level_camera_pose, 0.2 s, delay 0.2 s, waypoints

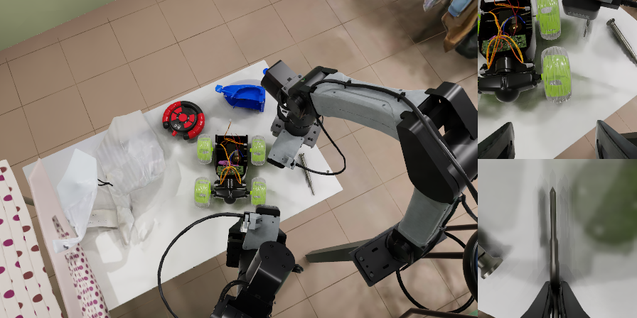R 125 803 293, -3 100 -3, -91 -1 41, 7. L 35 716 82, 6 66 75, 99 3 -11, 58. Camera 822, 0 96 29, 100 0 0
R531701323497600497409499541007 L509679270506566575599503489058

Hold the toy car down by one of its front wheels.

R532701323498600497409499541000 L509679271506565575599503490059
